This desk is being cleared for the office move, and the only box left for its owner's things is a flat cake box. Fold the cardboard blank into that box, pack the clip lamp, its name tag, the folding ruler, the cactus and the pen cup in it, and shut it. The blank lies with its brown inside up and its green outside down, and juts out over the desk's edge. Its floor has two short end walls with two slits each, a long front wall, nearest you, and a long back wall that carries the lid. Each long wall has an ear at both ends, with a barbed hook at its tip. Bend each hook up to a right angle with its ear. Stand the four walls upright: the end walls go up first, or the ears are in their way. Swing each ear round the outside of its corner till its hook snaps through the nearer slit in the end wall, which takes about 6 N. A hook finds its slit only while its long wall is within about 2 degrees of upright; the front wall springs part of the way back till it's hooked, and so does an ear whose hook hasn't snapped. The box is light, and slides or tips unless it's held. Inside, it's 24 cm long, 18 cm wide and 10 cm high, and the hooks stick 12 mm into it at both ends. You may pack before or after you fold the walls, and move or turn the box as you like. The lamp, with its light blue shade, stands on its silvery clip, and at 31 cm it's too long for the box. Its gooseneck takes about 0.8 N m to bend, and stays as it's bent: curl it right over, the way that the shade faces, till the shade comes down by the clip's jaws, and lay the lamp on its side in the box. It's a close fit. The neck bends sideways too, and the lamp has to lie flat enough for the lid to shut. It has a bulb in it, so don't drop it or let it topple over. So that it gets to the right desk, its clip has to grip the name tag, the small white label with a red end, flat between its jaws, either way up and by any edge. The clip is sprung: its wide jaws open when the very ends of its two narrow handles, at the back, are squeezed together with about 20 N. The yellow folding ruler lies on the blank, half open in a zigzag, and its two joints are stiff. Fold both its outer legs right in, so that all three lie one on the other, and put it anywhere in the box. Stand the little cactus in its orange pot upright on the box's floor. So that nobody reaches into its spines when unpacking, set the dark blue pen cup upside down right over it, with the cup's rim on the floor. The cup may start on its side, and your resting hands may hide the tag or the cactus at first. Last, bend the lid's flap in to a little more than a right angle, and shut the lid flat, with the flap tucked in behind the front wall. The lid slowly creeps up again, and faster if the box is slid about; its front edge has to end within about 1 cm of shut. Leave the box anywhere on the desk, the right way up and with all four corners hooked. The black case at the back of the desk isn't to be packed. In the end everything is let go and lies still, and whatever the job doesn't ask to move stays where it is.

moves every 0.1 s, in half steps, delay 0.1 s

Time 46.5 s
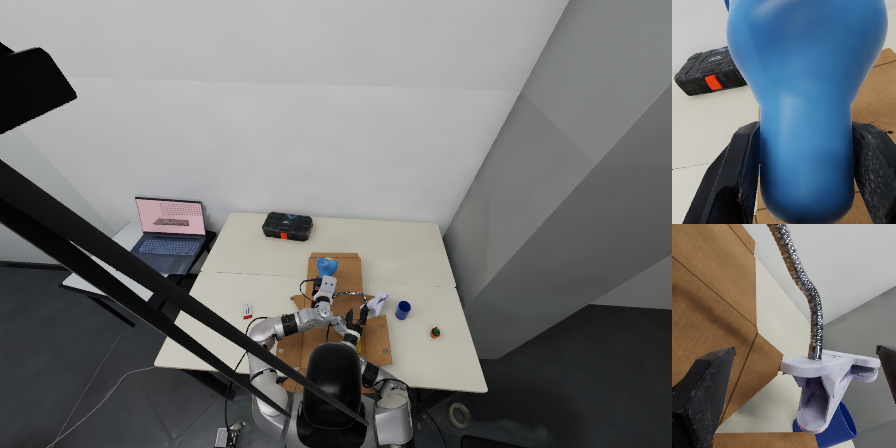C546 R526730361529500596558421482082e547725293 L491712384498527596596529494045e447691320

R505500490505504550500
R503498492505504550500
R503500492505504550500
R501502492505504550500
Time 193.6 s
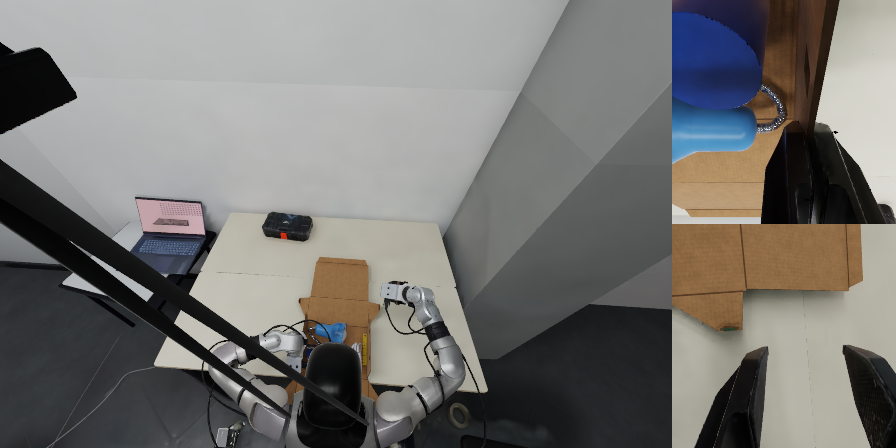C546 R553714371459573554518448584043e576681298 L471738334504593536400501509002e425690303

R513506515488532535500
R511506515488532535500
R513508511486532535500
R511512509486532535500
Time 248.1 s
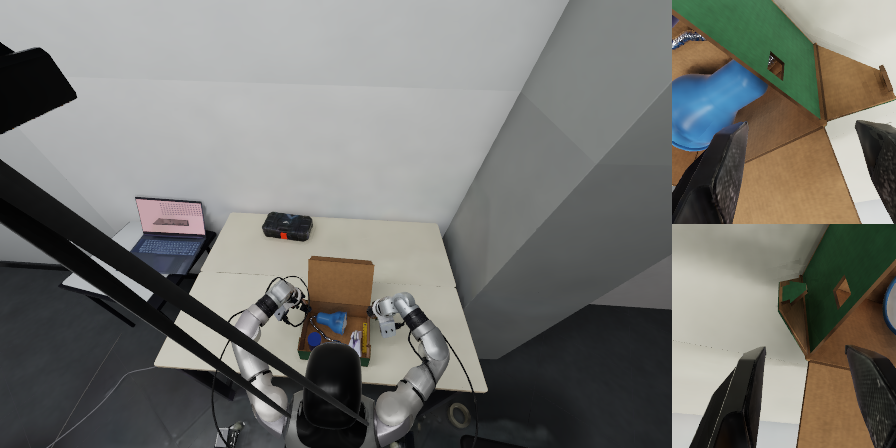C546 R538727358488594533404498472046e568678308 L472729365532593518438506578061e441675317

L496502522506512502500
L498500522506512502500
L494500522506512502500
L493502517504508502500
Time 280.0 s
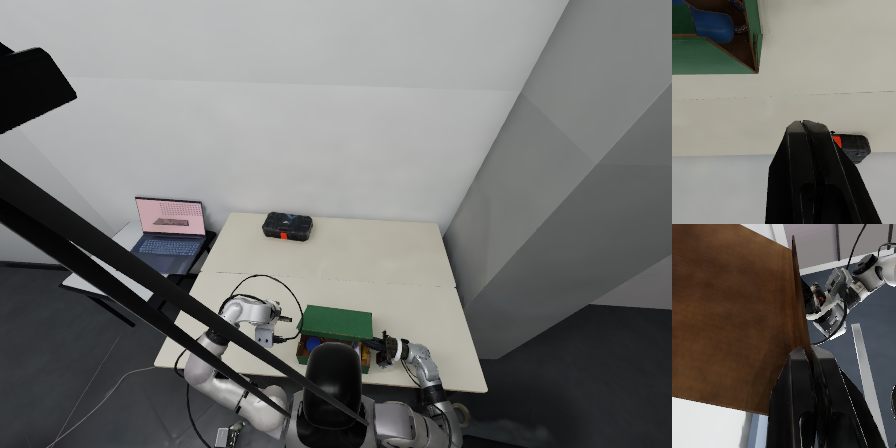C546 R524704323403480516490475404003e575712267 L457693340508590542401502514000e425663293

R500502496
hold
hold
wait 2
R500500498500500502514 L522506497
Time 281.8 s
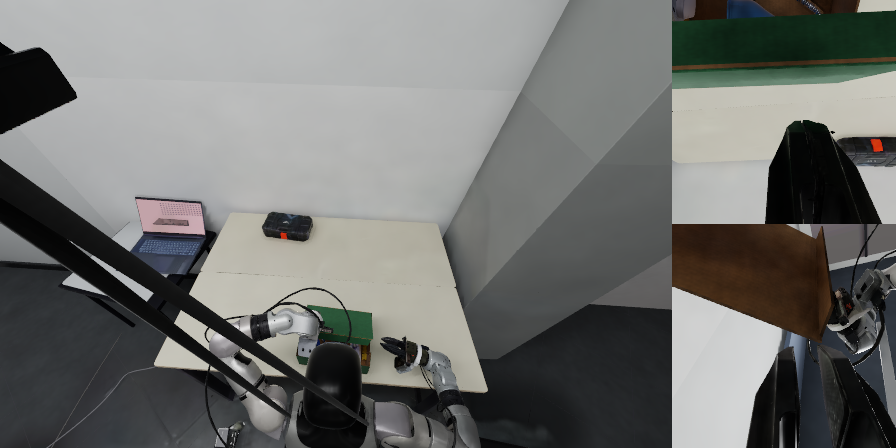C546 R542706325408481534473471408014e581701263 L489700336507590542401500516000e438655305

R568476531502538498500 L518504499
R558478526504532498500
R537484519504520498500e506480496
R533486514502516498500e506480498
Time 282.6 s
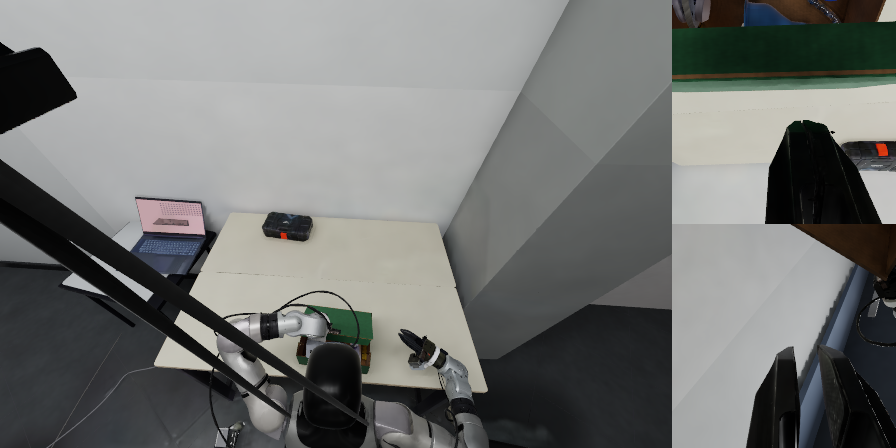C546 R555702329418482555451470418014e582696259 L491700335508590542401501515000e442653306

R525490510502512498500 L498504498
R525492510500514498500
R525492508500514496500
R519490509502510496500
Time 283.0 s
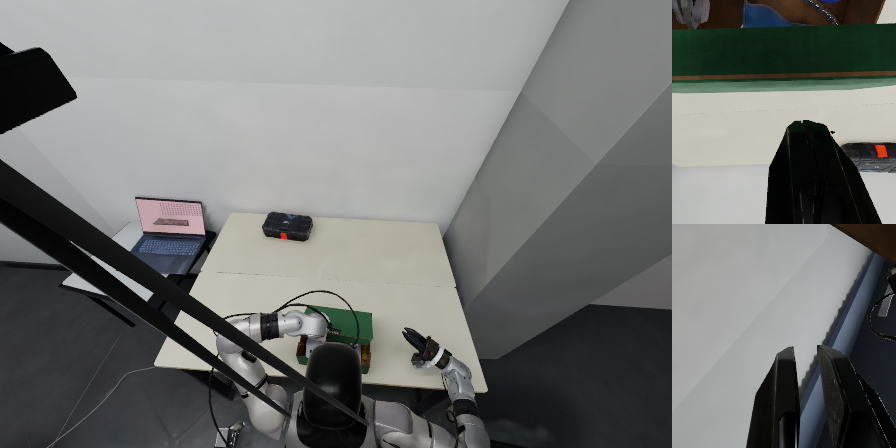C546 R558702330422483560446470421014e582695258 L491701335507591542401501515000e442652306

R513490507504506498500
R508494505
R508496503
R508498503
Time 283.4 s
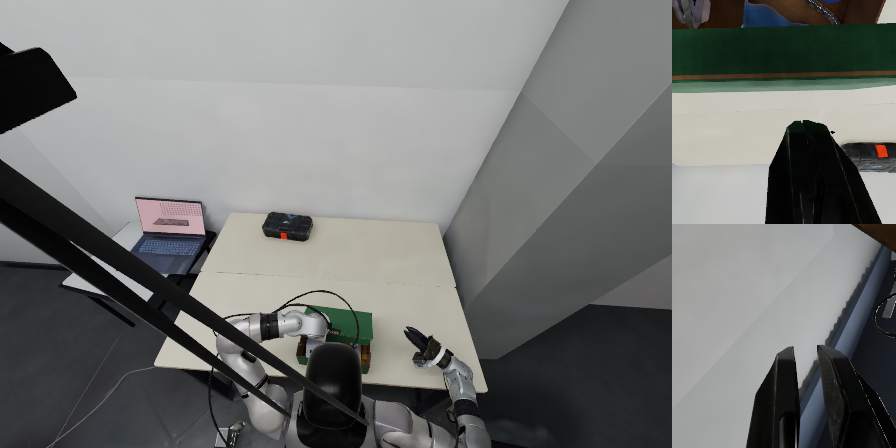C546 R559701330422483561445471422014e582694258 L491701335507591542401501515000e442652306

R508498503
R506498504
R504498502
hold
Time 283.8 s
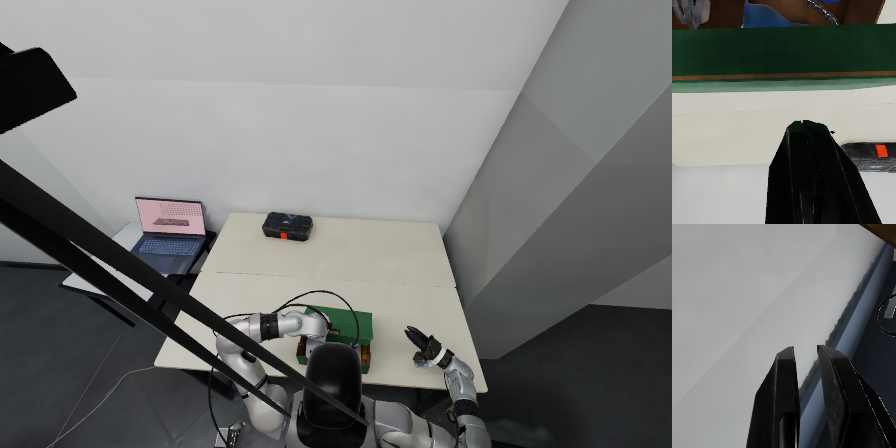C546 R559701331423483562444472422014e582694258 L491701335507591542401501515000e442652306

hold
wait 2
L499524480492500501500
L497546458484500501500
L497542462484500501500
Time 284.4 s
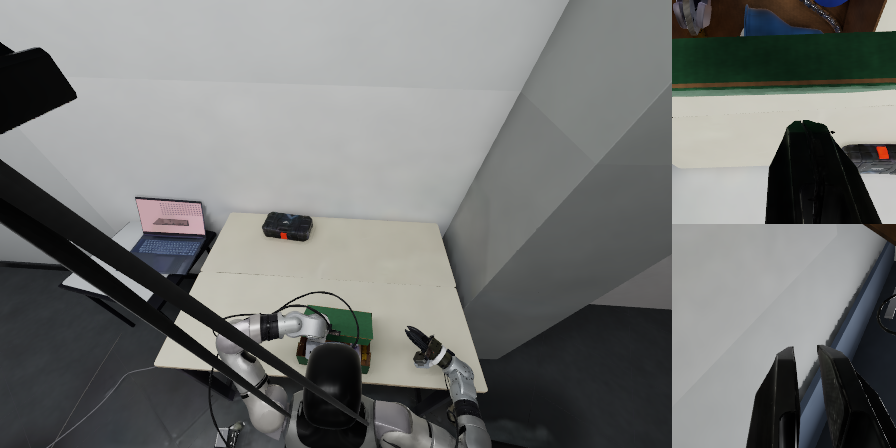C546 R560701331423483562444472422014e582694258 L491703333508591540401501516000e442652306

L496550464482498501500
L495564456478500503500
L495556462480500503500
L494560468480500505500
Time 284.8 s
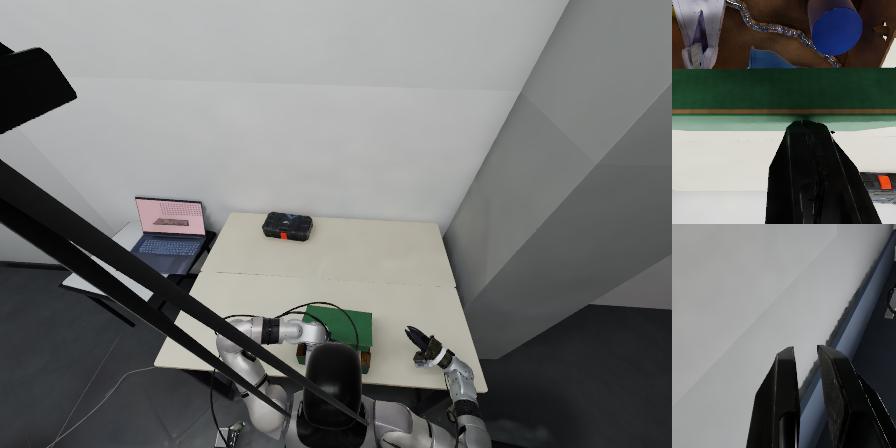C546 R560701331423483562444472422014e582694258 L491710328507595532401503514000e442654307

L494568470480502505500
L494562474482502505500
L495552480486502503500
L495548484486502503500
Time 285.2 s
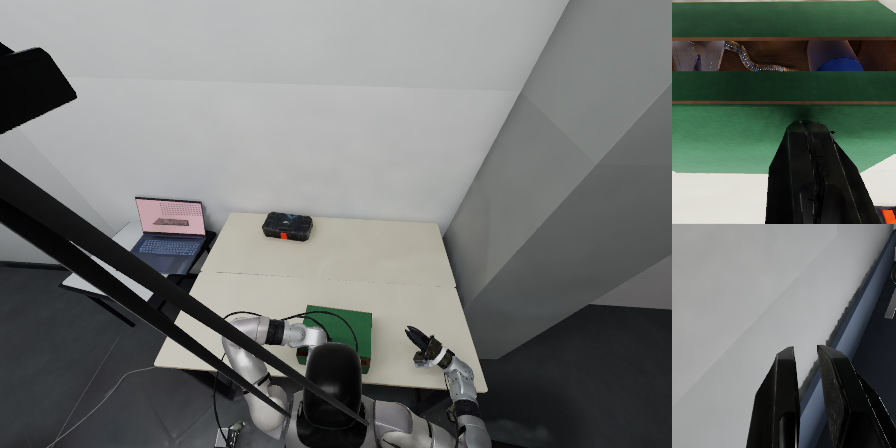C546 R560701331423483562444472422014e582694258 L490720323506598521401503513000e443657310

L495542486488502503500
L497538490490502503500
L497534492492502503500
L497532492494502502500
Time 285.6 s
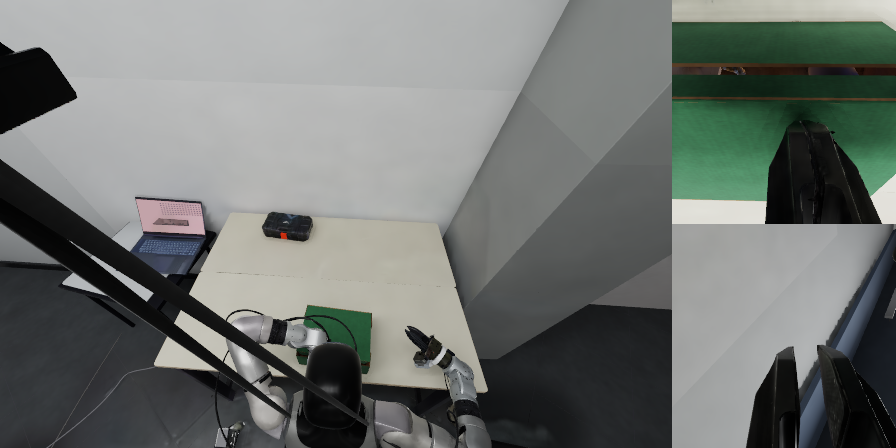C546 R560701331423483562444472422014e582694258 L490726322506598516401504513000e444659313

L497522492e501520512
L497520492496504502500e499520510
L498520494496504502500
L500520494496504502500
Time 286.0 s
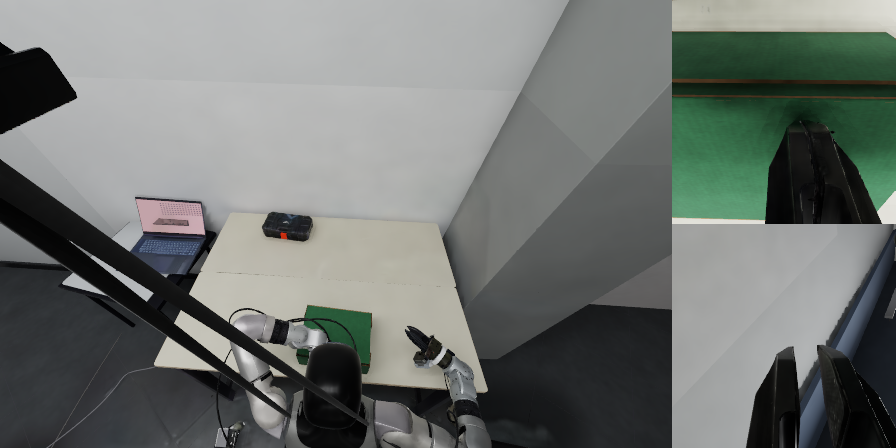C546 R560701331423483562444472422014e582694258 L490729322505599514401504512000e444662314

L499522492494504502500
L497520492494502502500
L497516492
L497510492
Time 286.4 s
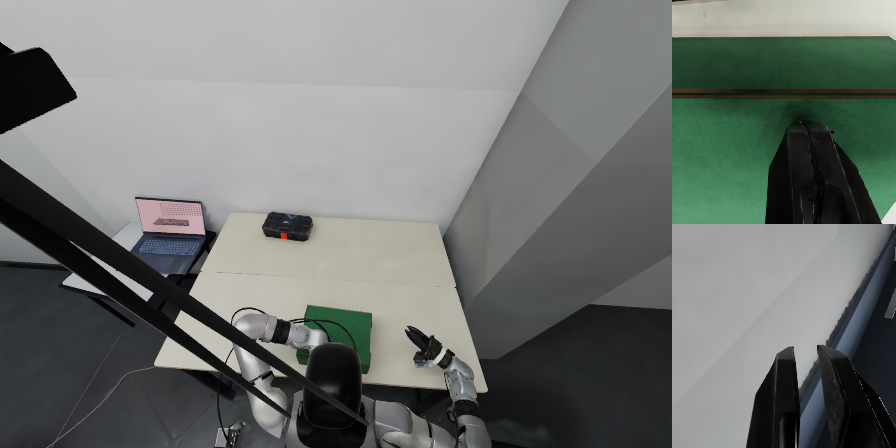C546 R560701331423483562444472422014e582694258 L490731322505599513401503513000e445663315

L497508492
L497508492
L497508492
L497506492
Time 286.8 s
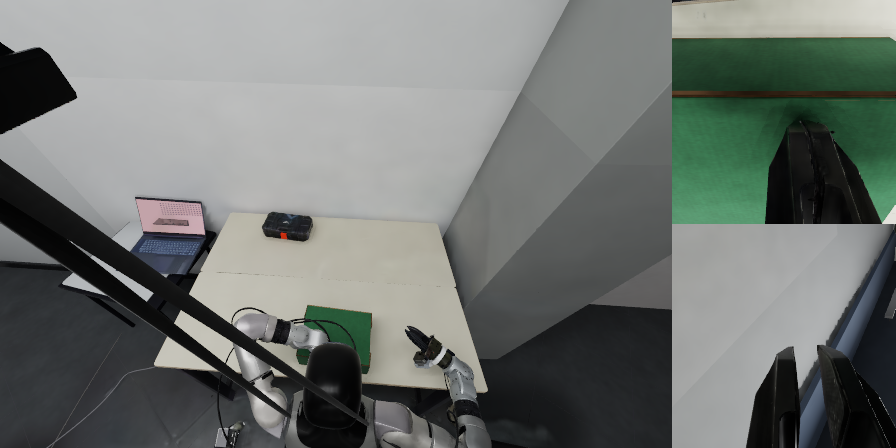C546 R560701331423483562444472422014e582694258 L490732322505599512401503513000e445663316

L498506494
L498506494
L498506496
L498504496
L498504496
L498506494
L498506494
L498506494
L498506494
R500500500500500500526 L486478495498502502540
R500500500500500500526 L474450498498502502540
R500500500500500500515 L468432500498502500530
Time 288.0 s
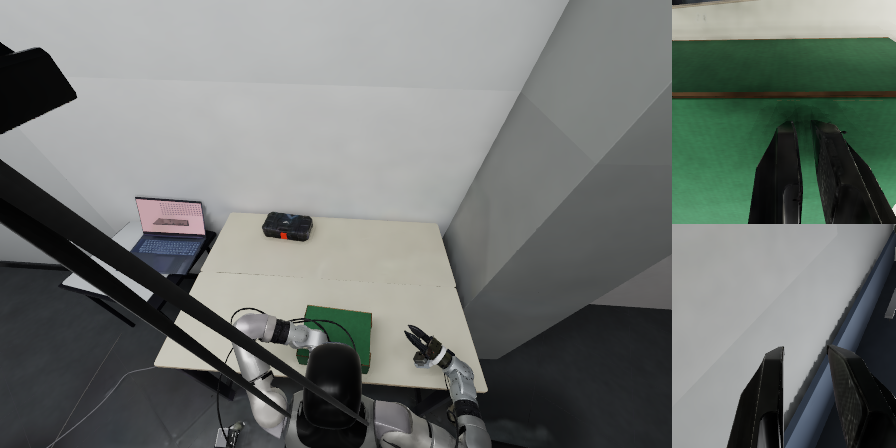C546 R560701331423483562444472422038e582694258 L487729321504599512401502514029e442663313

L456446505498502498510
L439466510
L425476513
L421482517
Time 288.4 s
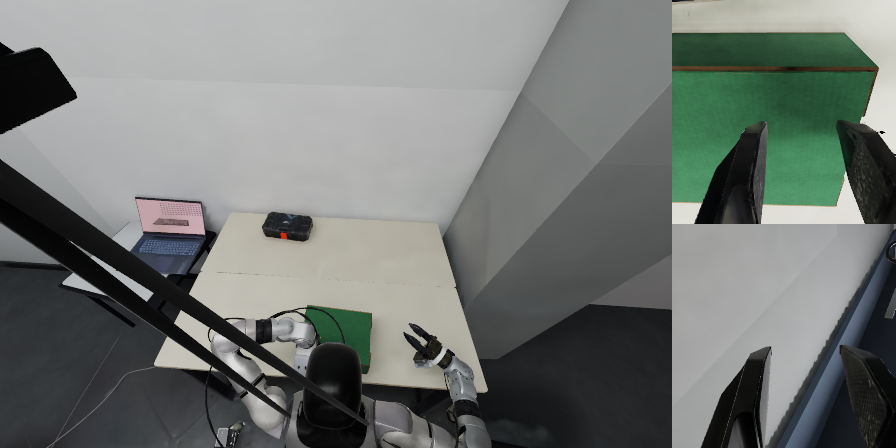C546 R560701331423483562444472422039e582694258 L480722322506599510401504513039e434661306

L419486518
L423488517
L443492512
L453492511
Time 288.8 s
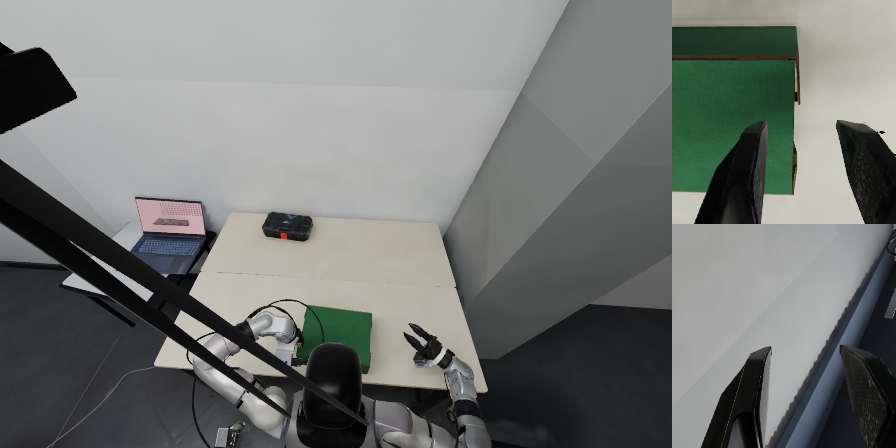C546 R560701331423483562444472422039e582694258 L466720325506599511401504513039e427664298

L457492511
L459492511
L464494508
L472496508
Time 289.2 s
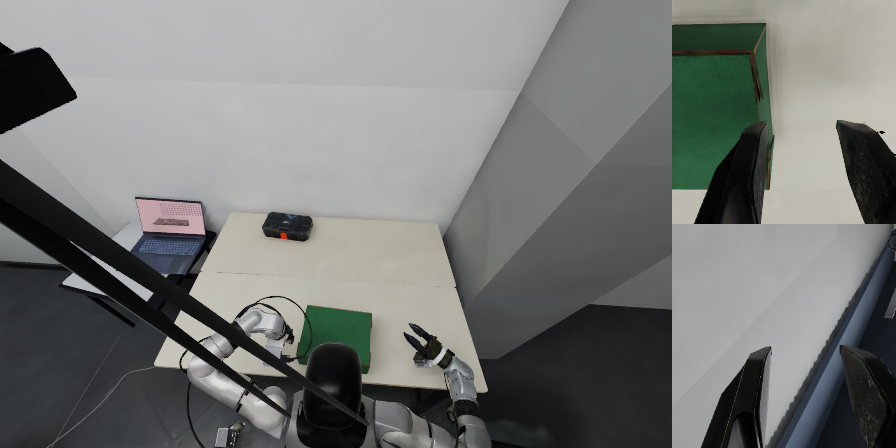C546 R560701331423483562444472422039e582694258 L459719327504599511401503514039e425665294

L478496507
L480496505
L482496505
L482496505
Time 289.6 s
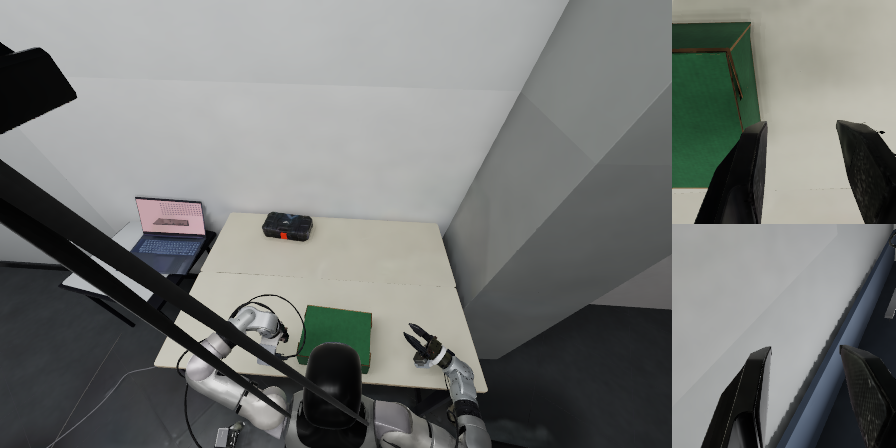C546 R560701331423483562444472422039e582694258 L454718328504599511401503514039e424665293

L484496507
L488496505
L494498504
hold
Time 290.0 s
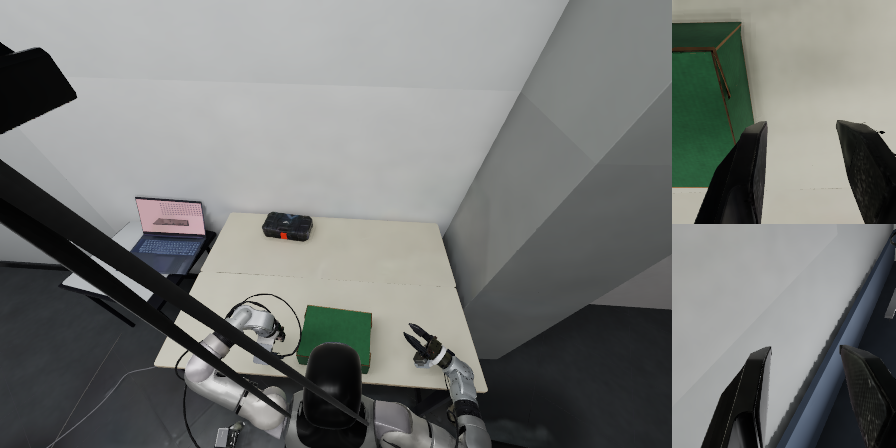C546 R560701331423483562444472422039e582694258 L452718328504599511401502514039e423666292

hold
hold
L502498502
hold
hold
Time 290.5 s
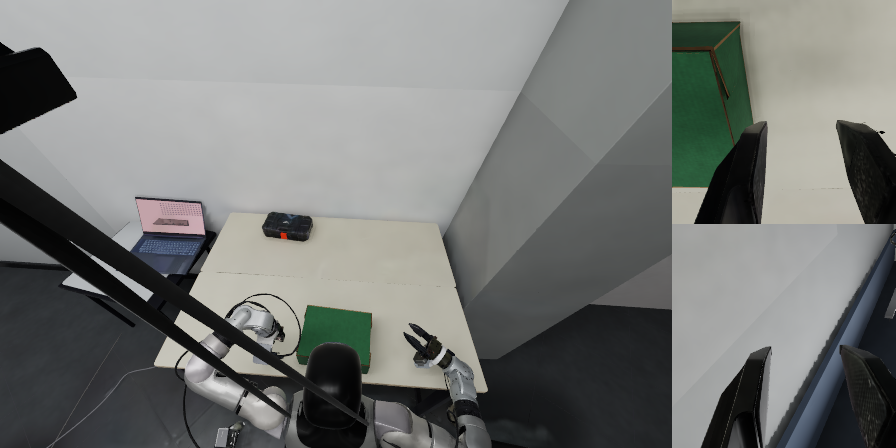C546 R560701331423483562444472422039e582694258 L452718328504599511401503514039e423666292

hold
hold
hold
hold
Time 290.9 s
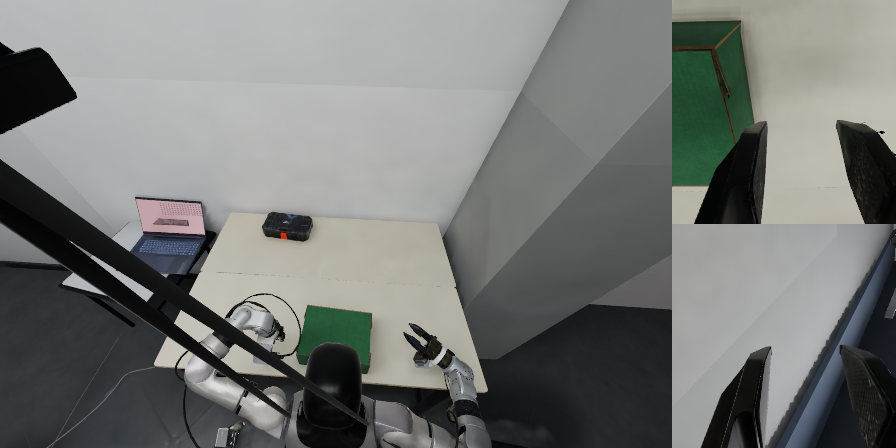C546 R560701331423483562444472422039e582694258 L452718328504599511401503514039e423666292

hold
hold
hold
hold
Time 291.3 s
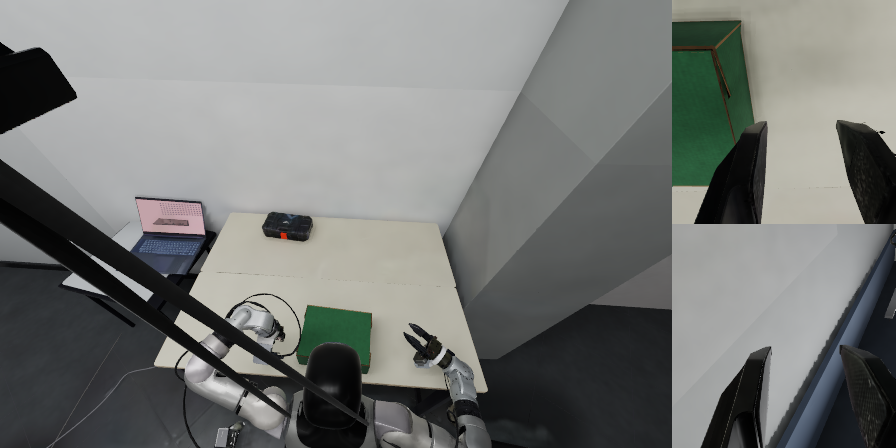C546 R560701331423483562444472422039e582694258 L452718328504599511401503514039e423666292

hold
hold
hold
hold
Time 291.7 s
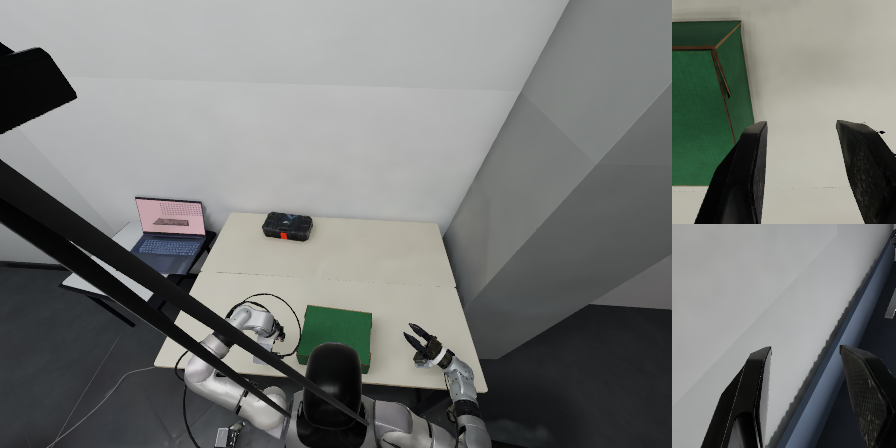C546 R560701331423483562444472422039e582694258 L452718328504599511401503514039e423666292

done
